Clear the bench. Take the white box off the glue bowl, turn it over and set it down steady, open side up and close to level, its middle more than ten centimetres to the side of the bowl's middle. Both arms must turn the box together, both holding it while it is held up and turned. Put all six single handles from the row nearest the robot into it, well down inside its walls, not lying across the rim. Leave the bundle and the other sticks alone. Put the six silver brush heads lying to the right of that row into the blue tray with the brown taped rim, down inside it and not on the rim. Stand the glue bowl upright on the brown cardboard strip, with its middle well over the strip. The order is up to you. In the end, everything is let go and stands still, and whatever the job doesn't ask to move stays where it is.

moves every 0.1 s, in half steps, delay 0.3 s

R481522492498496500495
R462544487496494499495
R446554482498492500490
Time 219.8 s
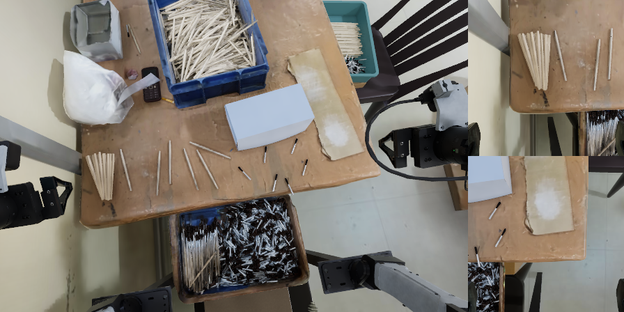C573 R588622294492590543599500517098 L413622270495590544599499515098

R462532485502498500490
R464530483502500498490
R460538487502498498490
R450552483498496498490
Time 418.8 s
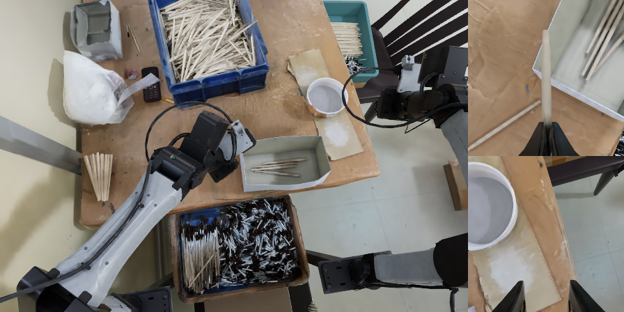C573 R601654329505589545599501487032 L503663299537586534554510416006

L579486500506538501500
L583486503506540501500
L575486501506536501500
L577500500504534501500
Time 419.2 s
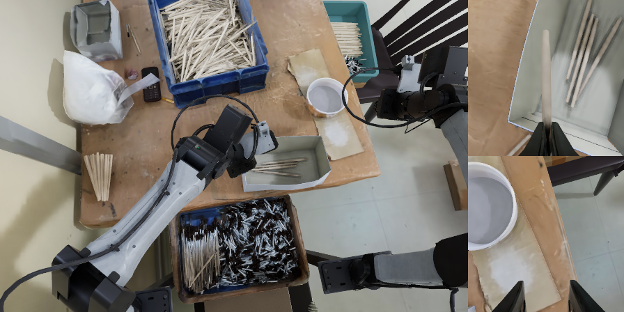C573 R601654329505589545599501487032 L515663300542586528538511408006

L579508500504532501500
L577512502504528499500
L565532498502520500500
L557546498502512498500
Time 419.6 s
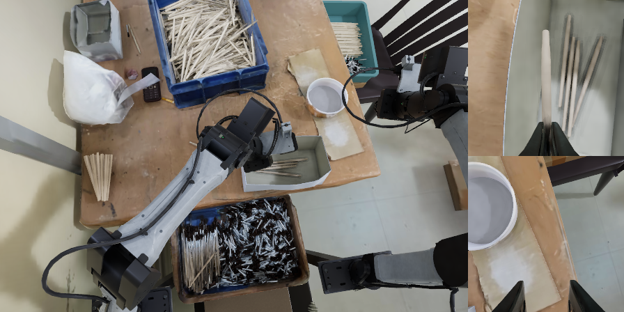C573 R601654329505589545599501487032 L526664301545587521521513403006

L551552499502506498500
L539538499
L523536496
L514532499
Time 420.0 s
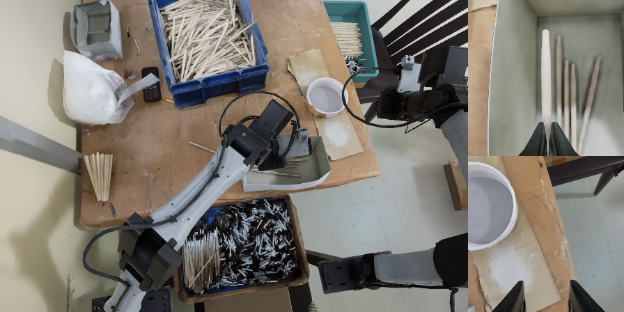C573 R601654329505589545599501487032 L537671302547587518511514402006

L507538497
L500546490495498503500
L502542490495498503500
L502536490495498503500
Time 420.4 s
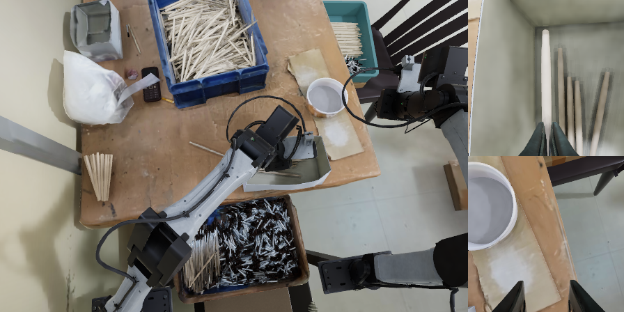C573 R601654329505589545599501487032 L541677303549585519510516402006

L502532490
L502530490
L502532488
L502532488
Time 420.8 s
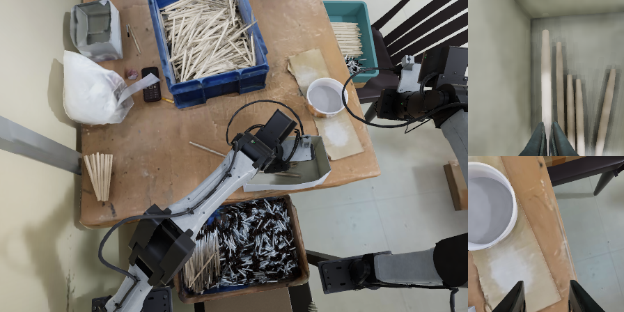C573 R601654329505589545599501487032 L541682303548585519510516402006

L500528488495498503500
L500520488495498503500
L502514490
L502512490
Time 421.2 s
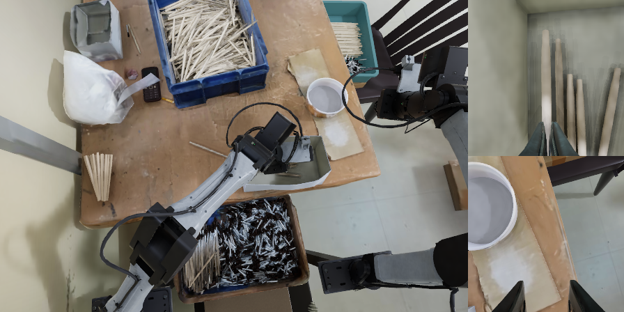C573 R601654329505589545599501487032 L541685303548585519510516402006

L502512490
L502512490
L502512490
L502512490
L502512490
L501510492
L499508496
L498504500
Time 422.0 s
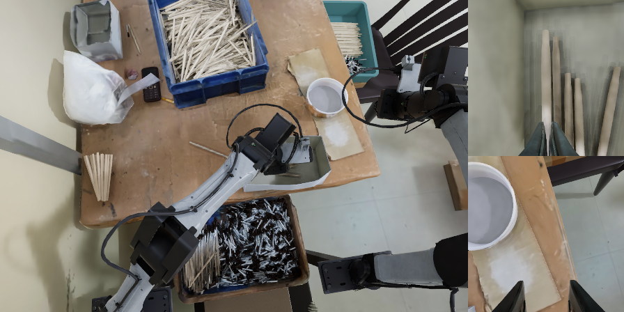C573 R601654329505589545599501487032 L541686303548586518510515402006

hold
hold
L498454502500500502535
L498406500500500502535
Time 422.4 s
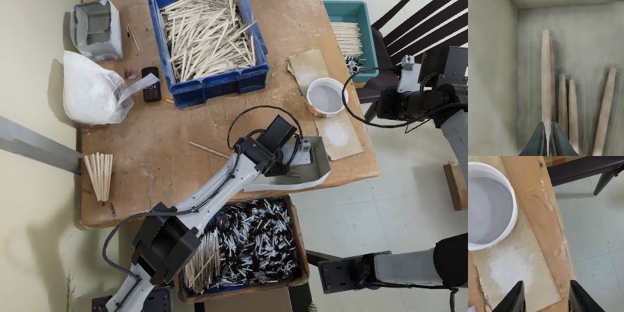C573 R601654329505589545599501487032 L542687302548586517510514402006

L498358512505500497518
L498332522512500492500
L471366523512502492500
L451404526510506492500
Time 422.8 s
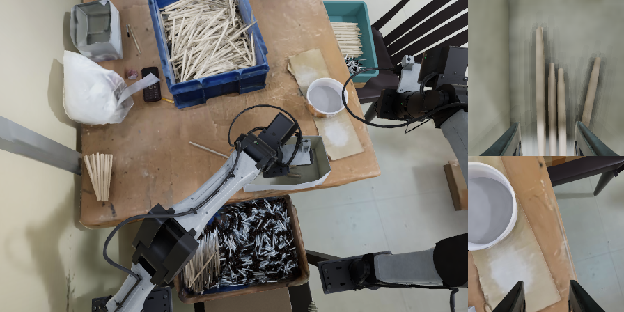C573 R601654329505589545599501487032 L540682300544589513509510401040

L422430524505506497500
L437428521507506493500
L436424517510514490500
L431430508510522490500
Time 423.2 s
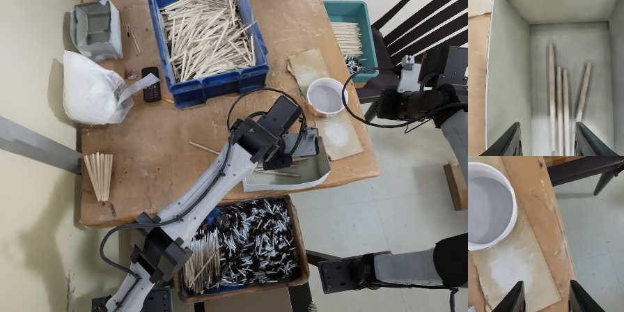C573 R601654329505589545599501487032 L536668302544589513509510401040

L417438507508528491500
L431442508508522491500
L433442508510524490500
L430444504508528489500
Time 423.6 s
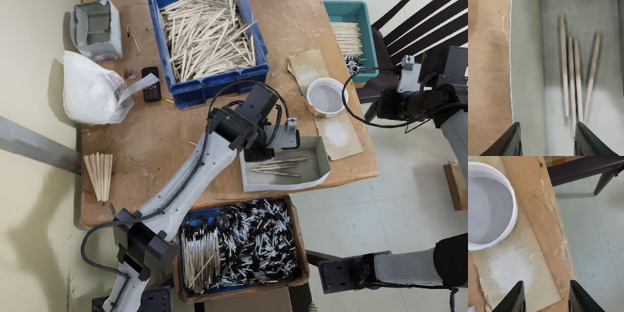C573 R601654329505589545599501487032 L525666305544589511505509401040

L418442505508530491500
L435440509512526490500
L440436516515526486500
L439436513515528486500
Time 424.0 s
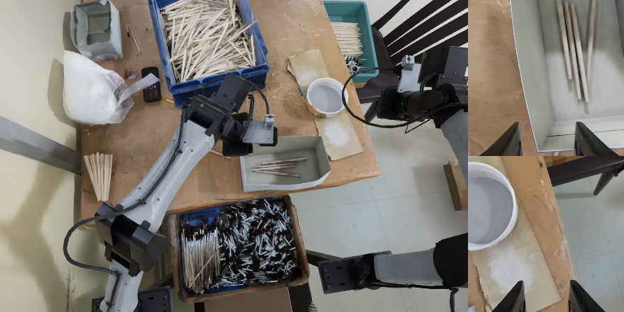C573 R601654329505589545599501487032 L513666307545589504496506400040

L427438519515530486500
L441450520514524488500
L445476522512526490500
L442504516508530491500
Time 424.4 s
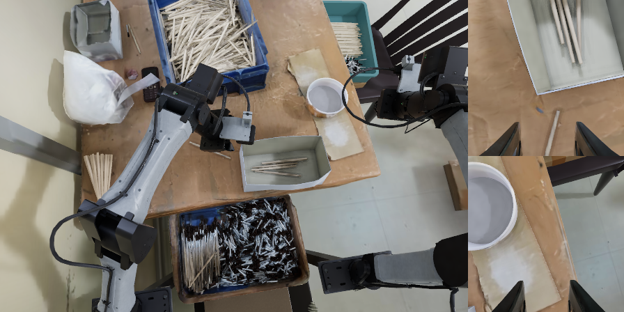C573 R601654329505589545599501487032 L501663308546589498487505401040

L430518518505530493500
L444506516507524493500
L467518514510522492500
L484536509510522492500
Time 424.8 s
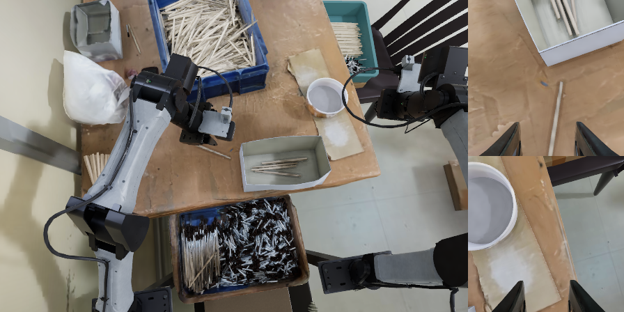C573 R601654329505589545599501487032 L490662311547588495477507403040

L486560501505522493500
L484546497501516494500
L486548497501510494500
L493548503503506492500
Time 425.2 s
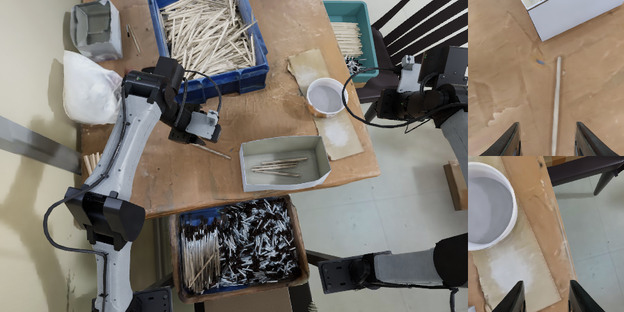C573 R601654329505589545599501487032 L484669313547588492468509406040

L494550497501504494500
L496536497501502494500
L496522499501502494500
L496514499501502494500
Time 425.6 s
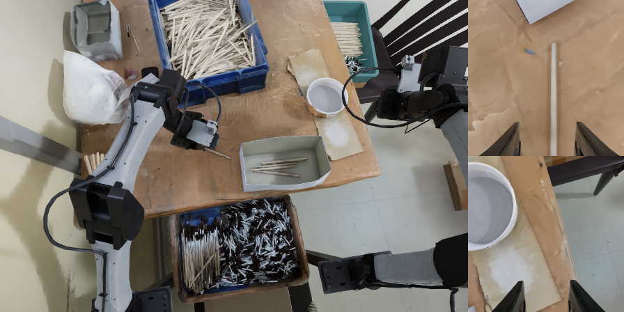C573 R601654329505589545599501487032 L483681313547588489463509407040

L496512501501502494500
L496512501501502494500
L496512501501500494500
L496512499501500494500
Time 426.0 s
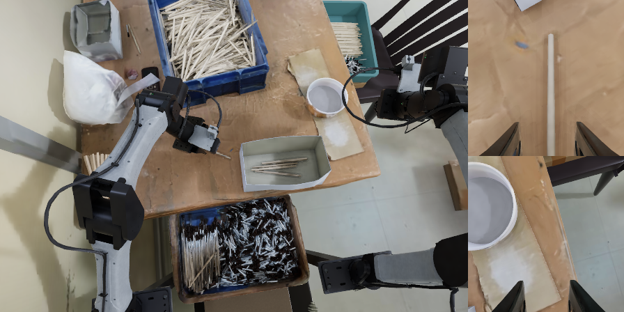C573 R601654329505589545599501487032 L483687312547588489463509408040

L494512499
L496510499
L496506501
L496502501
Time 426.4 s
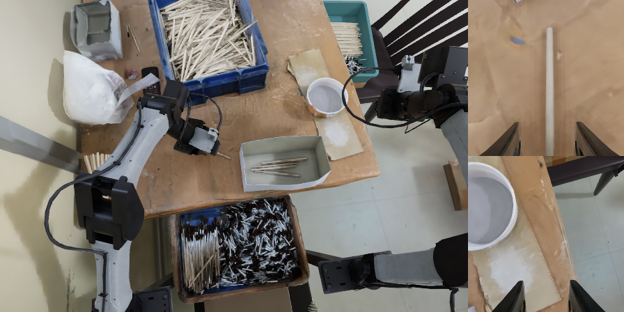C573 R601654329505589545599501487032 L483690312547588490462509408040

L496500499
L496500499
L496500499
L496500499
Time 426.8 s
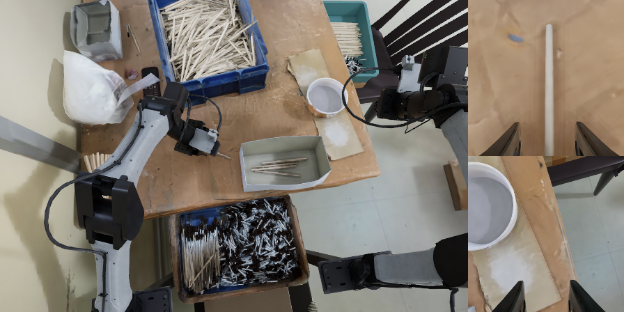C573 R601654329505589545599501487032 L483691312548587490463510408040

L496500499
L496500499
L496500499
L496500499
L496500499
L496500499
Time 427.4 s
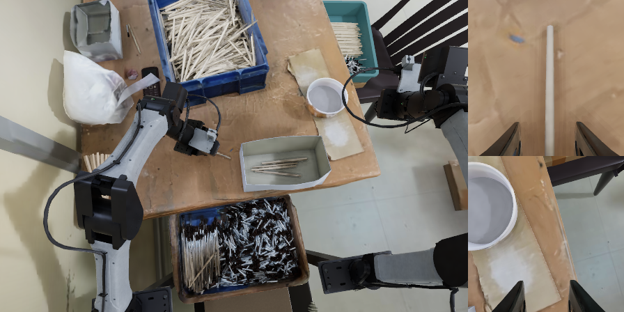C573 R601654329505589545599501487032 L483691312550586490463510408040

L496500499500500502495
L496500499500500502495
L496500501500500502490
L498500502500500502490
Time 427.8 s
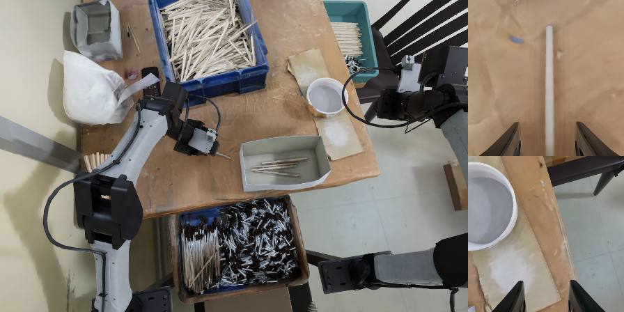C573 R601654329505589545599501487032 L483691312550586490463511408039

L497500504500500502490
L497498504500500500490
L499498504502500500490
L499498506502500500490
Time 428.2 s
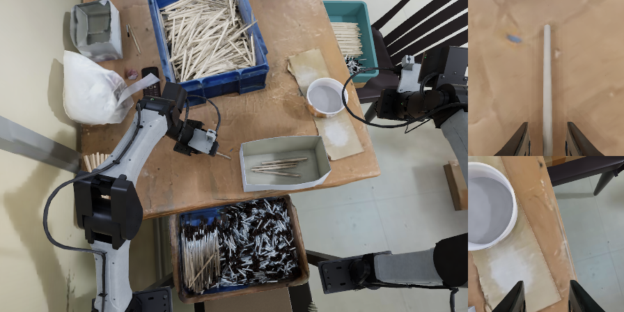C573 R601654329505589545599501487032 L483692312550586489462510408026

L500498502500498500492
L499498504500498500494
L499498504500498500495
L499496504500498500495
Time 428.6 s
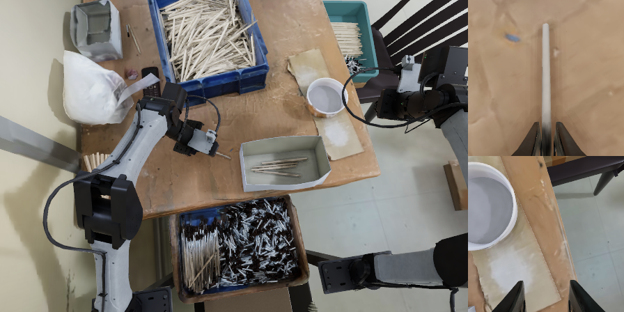C573 R601654329505589545599501487032 L482692312550586489462510408010

L499496504500498500495
L499496504500498500495
L499496504500498500505
L499450504
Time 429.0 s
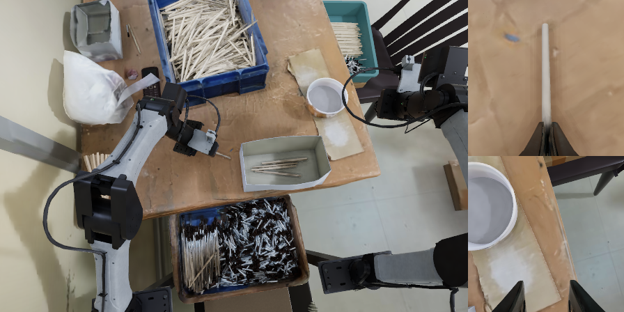C573 R601654329505589545599501487032 L482692312550586489462510408006

L499402504
L503362515506492499500
L506344525514484499500
L521344516514476499500
L541338510514472499500
L565368498515474497500
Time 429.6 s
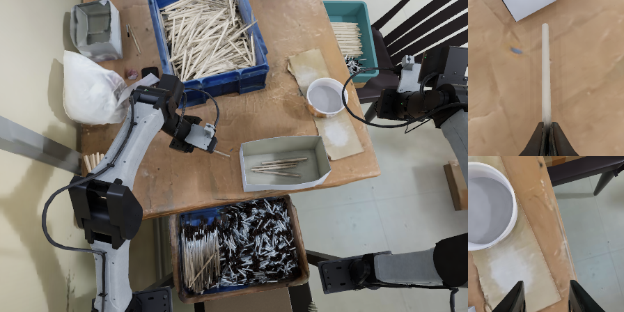C573 R601654329505589545599501487032 L482681311549586486463506407006

L589402490515476497500
L599434480509478498500
L569456478502482498500
L562464481500480498500
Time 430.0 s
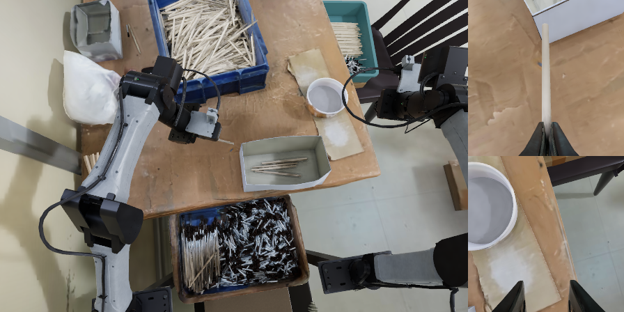C573 R601654329505589545599501487032 L487665313549587495474509404006

L568460482504478499500
L581452480507476497500
L567448478507482497500
L569448476505482497500
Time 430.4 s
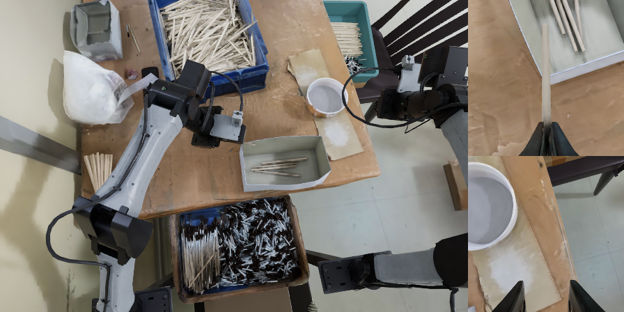C573 R601654329505589545599501487032 L500665310549587498481509402006

L573450481507480497500
L580450484509478498500
L566452486509482496500
L571450489509482496500
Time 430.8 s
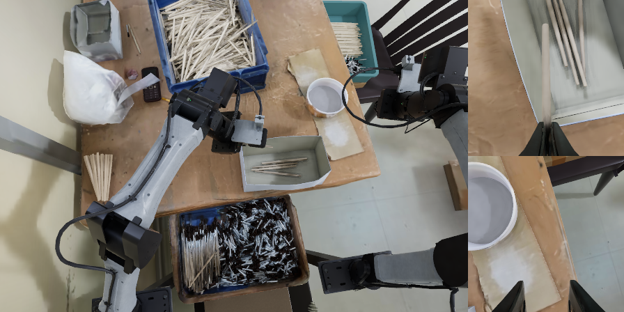C573 R601654329505589545599501487032 L511664307548588502487509401006

L577452492509480496500
L587456493509478494500
L569476492505482497500
L567506490500480498500
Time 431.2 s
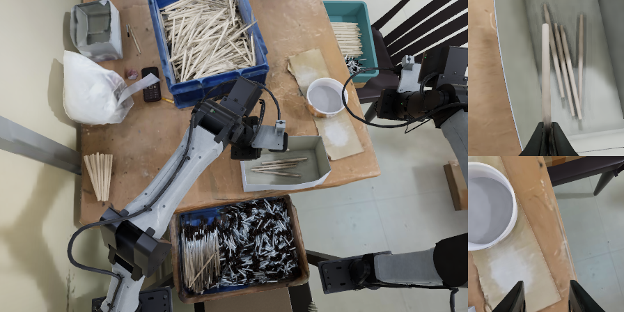C573 R601654329505589545599501487032 L522662304548588506494511401006

L570518493502478498500
L574522493504476499500
L552544491502482500500
L531560496502488498500
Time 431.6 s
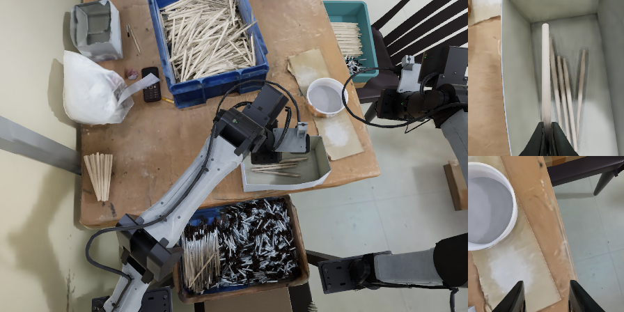C573 R601654329505589545599501487032 L533661302548587512501513401006

L509572496500492502500
L496544497500492502500
L502522500502494498500
L506514501505496497500
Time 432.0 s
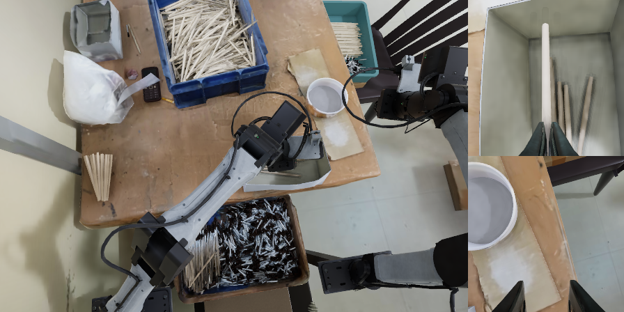C573 R601654329505589545599501487032 L542672300547587515507514401006

L506512501505496497500
L506508501
L506502501
L506498501
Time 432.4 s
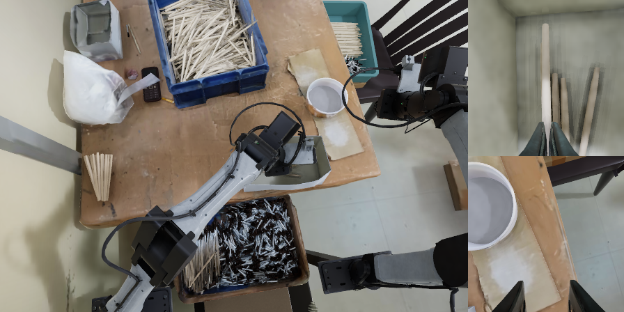C573 R601654329505589545599501487032 L541682300546588515508513401006

L506496501
L508496501
L508498501
L508500501
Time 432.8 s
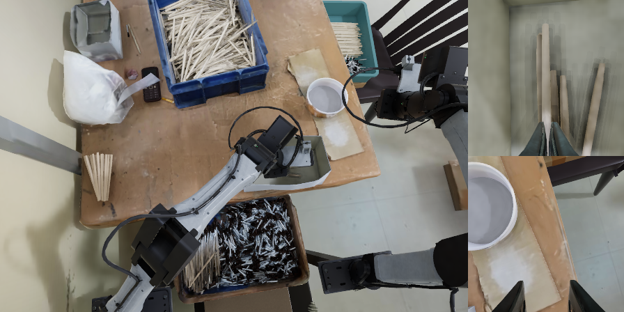C573 R601654329505589545599501487032 L541686300546587515508513401006

L506496501
L506494501
L506492501
L508488501
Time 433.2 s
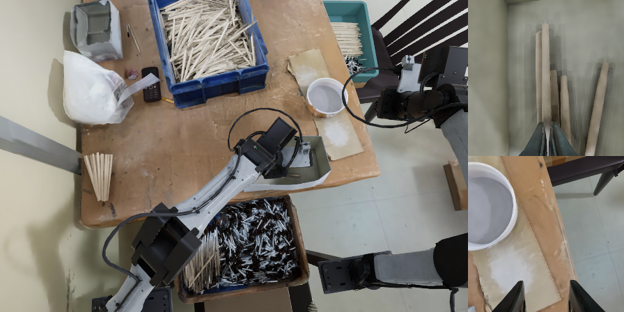C573 R601654329505589545599501487032 L541688300547587516508514401006

L508490501
L508490501
L506490501
L508490501
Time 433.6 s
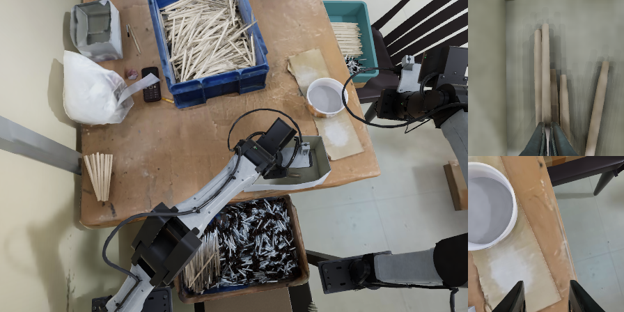C573 R601654329505589545599501487032 L541688300546587516508514401006

L508490501
L506490501
L508488501
L508488501
L508488501
L508490501
L506490501
L508488501
L506490501
L508488501
L508488501
L508488501
L508488501
L508488501
L508488501
L506488501
L506490503
L504490503
L504490503
L504490503
L498446500500496498521
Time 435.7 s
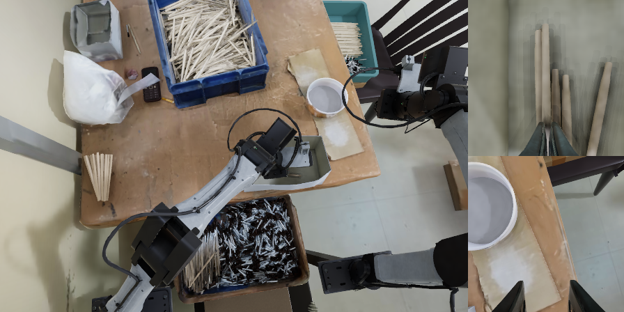C573 R601654329505589545599501487032 L541688300546587517510514401006

L492404499498490498521
L472372495499476494512
L464342499504464487500
L445350490505460485500
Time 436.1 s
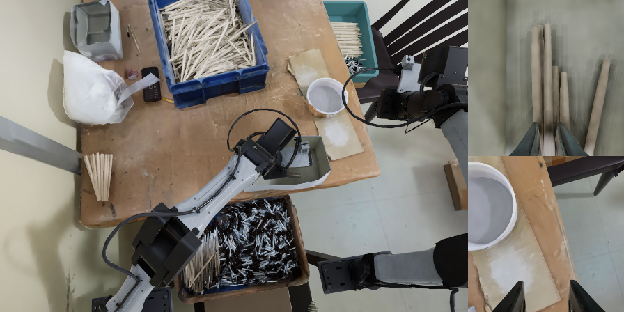C573 R601654329505589545599501487032 L539688299544589514511511401020

L430382485500460488500
L424422484498462491500
L419446485495462493500
L418452483495462493500
